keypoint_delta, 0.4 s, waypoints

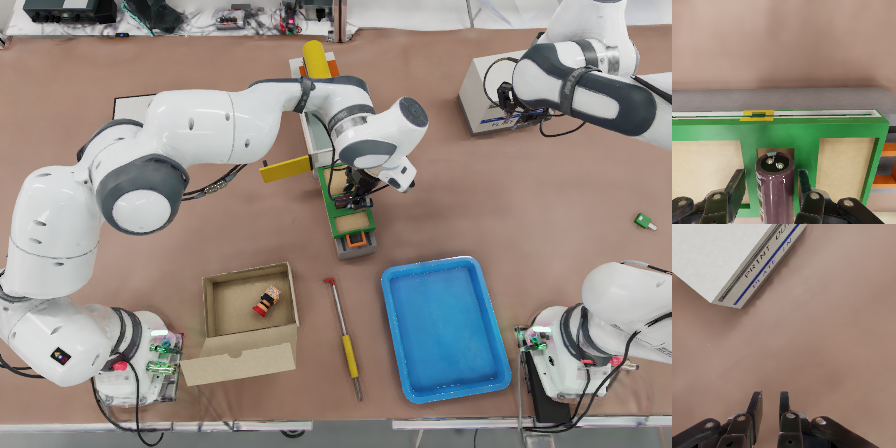R 406 799 557, 0 100 0, 79 0 -61, 15. L 22 944 428, -32 94 -7, 22 0 -98, 43. Camera 1053, -1 94 35, 100 1 0

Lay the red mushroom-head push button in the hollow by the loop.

R500500500504500497497500503 L497499498499499503500499494
